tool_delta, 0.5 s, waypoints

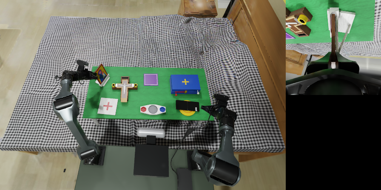R 421 888 384, 17 85 49, -95 0 32, 0. L -317 940 664, 44 68 58, -88 20 42, 8. Camera 1347, 1 88 47, 100 -2 0

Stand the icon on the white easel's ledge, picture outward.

R500500500500499499500 L500497501502501500515
